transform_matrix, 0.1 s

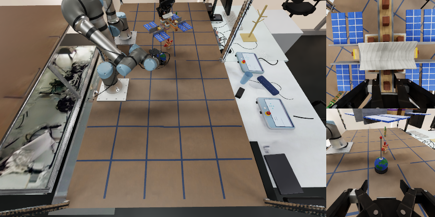R 388 -215 184, 13 80 -59, 99 -16 -1, 86. L 443 109 351, 1 -3 -100, -83 -56 1, 32. Camera 434 -1131 991, -1 49 -87, 100 -1 -1
right matrix: 0.101 0.987 0.127 0.388 0.579 -0.162 0.799 -0.215 0.809 -0.008 -0.588 0.184; gripper: 0.086
left matrix: 0.557 -0.831 0.005 0.443 -0.830 -0.556 -0.032 0.109 0.029 0.014 -0.999 0.351; gripper: 0.032

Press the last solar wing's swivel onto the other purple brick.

right matrix: 0.100 0.987 0.128 0.388 0.580 -0.163 0.798 -0.215 0.809 -0.006 -0.588 0.183
left matrix: 0.153 -0.988 -0.014 0.421 -0.987 -0.153 -0.040 0.052 0.038 0.020 -0.999 0.322; gripper: 0.000
